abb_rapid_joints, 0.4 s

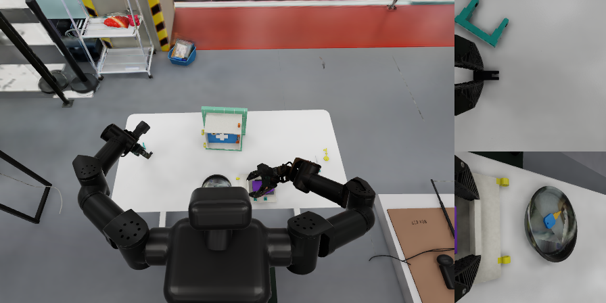R joints -54 -60 89 -97 -32 3 39, 363 -114 13, -2 70 -71, 100 3 0, 70. L joints -75 51 -92 -61 49 45 -36, 544 417 15, 21 -16 -97, -61 -79 0, 13. Camera -122 -30 1256, 49 1 -87, 1 -100 -1
T_ROB_R: MoveAbsJ [-54.4,-59.6,89.1,-97.2,-31.7,3.1,38.7], vmax, fine, tool0;
T_ROB_R: g_MoveTo 70.1;
T_ROB_L: MoveAbsJ [-75.3,50.8,-92.2,-60.6,48.5,44.9,-36.2], vmax, fine, tool0;
T_ROB_L: g_MoveTo 13.0;

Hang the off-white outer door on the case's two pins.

T_ROB_R: MoveAbsJ [-59.9,-66.3,86.7,-109.3,-35.8,11.4,41.0], vmax, fine, tool0;
T_ROB_R: g_MoveTo 28.9;
T_ROB_L: MoveAbsJ [-81.7,54.0,-93.2,-68.5,46.5,50.3,-40.3], vmax, fine, tool0;
T_ROB_L: g_MoveTo 0.0;
